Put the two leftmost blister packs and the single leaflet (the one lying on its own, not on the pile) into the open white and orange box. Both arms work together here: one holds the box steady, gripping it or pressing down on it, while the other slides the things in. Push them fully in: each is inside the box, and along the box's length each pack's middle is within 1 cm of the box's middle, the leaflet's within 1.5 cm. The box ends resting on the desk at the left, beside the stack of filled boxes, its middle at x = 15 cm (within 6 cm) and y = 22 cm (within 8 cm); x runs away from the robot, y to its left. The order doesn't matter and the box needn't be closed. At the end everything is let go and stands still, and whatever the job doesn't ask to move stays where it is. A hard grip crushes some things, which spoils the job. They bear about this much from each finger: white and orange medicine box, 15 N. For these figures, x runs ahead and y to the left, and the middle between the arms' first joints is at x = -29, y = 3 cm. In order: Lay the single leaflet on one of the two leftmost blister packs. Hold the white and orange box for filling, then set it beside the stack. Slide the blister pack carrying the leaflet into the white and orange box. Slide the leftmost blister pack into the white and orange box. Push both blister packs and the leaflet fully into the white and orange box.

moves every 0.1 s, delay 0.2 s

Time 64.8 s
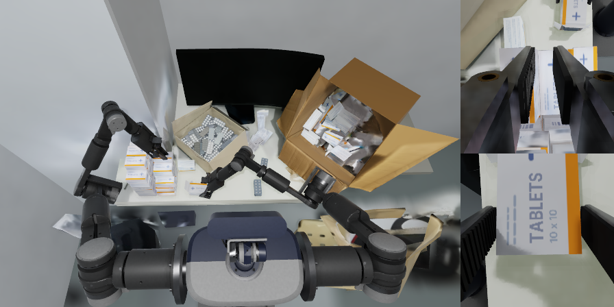C561 R464818374450587504508500600061e581760341 L430764392534594499497500400014e365737346

R510483499
R517475500
R522470500
R529468500
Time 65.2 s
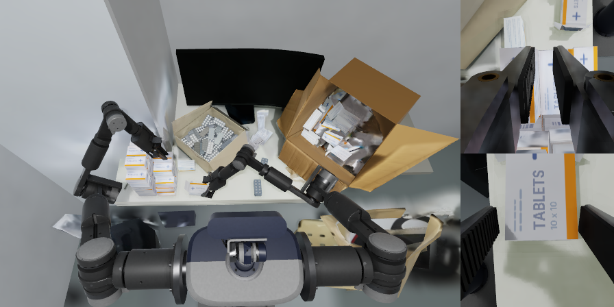C561 R468814373451587503507500600061e584759343 L430764392534594499497500400014e364737346

R534468500
R528477501
R520485502
R510493501
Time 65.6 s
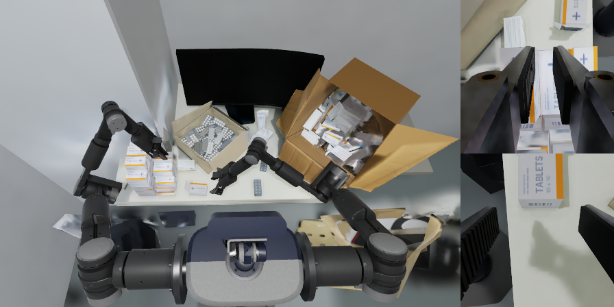C561 R479801372451587503507500600061e593757346 L430764392534594499497500400014e364737346

R504498501
hold
hold
hold
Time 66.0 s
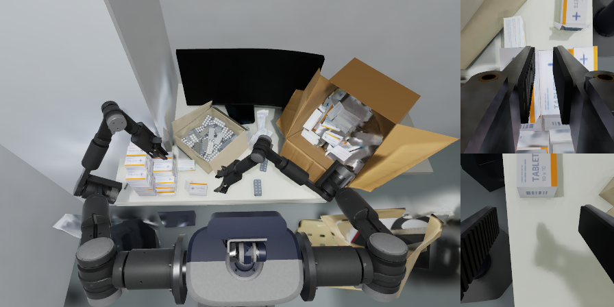C561 R483798373451587504507500600061e596756347 L430764392534594499497500400014e364737346

hold
hold
hold
hold
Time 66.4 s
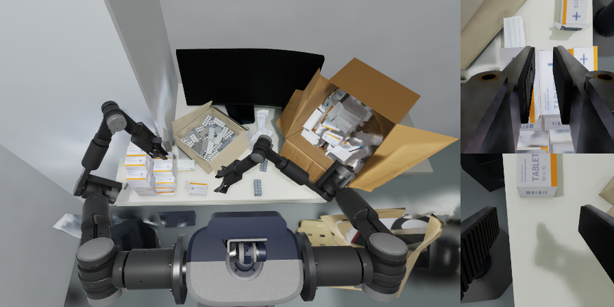C561 R483798373451587504507500600061e596756347 L430764392534594499497500400014e364737346

hold
hold
hold
hold
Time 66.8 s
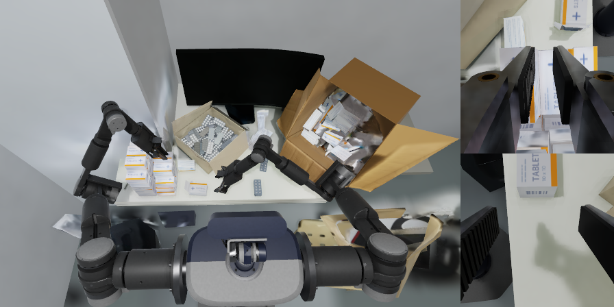C561 R483798373451587504507500600061e596756347 L430764392534594499497500400014e364737346

hold
hold
hold
hold
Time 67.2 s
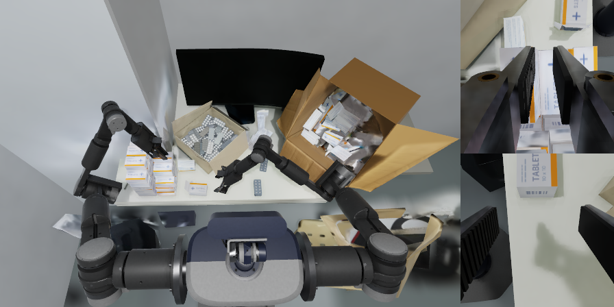C561 R483798373451587504507500600061e596756347 L430764392534594499497500400014e364737346

done
